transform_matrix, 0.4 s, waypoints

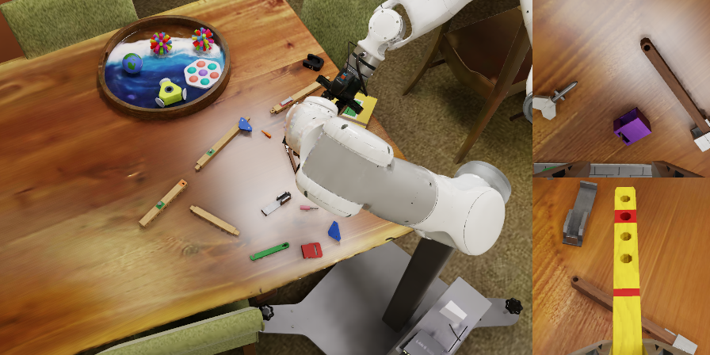R 433 23 149, 7 69 -72, 99 2 13, 12. L 370 124 156, 18 -30 -94, 92 40 5, 27. Camera -33 693 1204, 36 -36 -86, -71 -70 0
right matrix: -0.105 0.992 0.074 0.433 0.722 0.025 0.692 0.023 0.684 0.126 -0.718 0.149; gripper: 0.012
left matrix: -0.355 0.917 0.183 0.370 0.869 0.395 -0.297 0.124 -0.345 0.053 -0.937 0.156; gripper: 0.027

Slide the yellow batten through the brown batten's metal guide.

right matrix: -0.106 0.991 0.076 0.437 0.720 0.023 0.694 0.021 0.686 0.128 -0.716 0.153; gripper: 0.000
left matrix: -0.699 0.674 0.239 0.371 0.603 0.735 -0.311 0.124 -0.385 -0.073 -0.920 0.145; gripper: 0.028
